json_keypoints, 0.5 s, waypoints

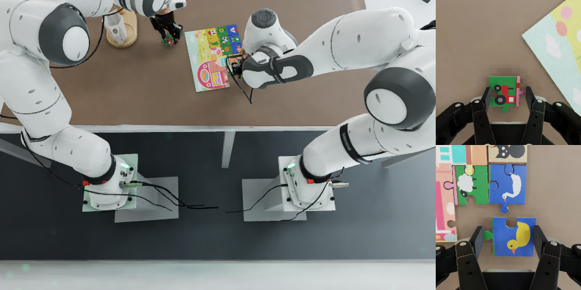R 366 -159 39, 16 2 -99, 18 -98 1, 61. L 551 168 32, 0 0 -100, -45 -89 0, 57. Camera -250 -27 913, 33 -1 -94, 0 -100 1
{"right": {"points": [346.2, -160.6, 157.1, 358.2, -118.7, 38.1, 373.2, -198.6, 39.3]}, "left": {"points": [550.6, 168.2, 151.5, 533.2, 133.5, 31.6, 568.1, 202.5, 31.4]}}

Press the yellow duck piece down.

{"right": {"points": [373.1, -147.0, 138.4, 367.3, -112.3, 18.2, 380.4, -182.4, 18.5]}, "left": {"points": [550.6, 168.1, 151.5, 535.0, 137.2, 31.5, 566.2, 198.8, 31.5]}}
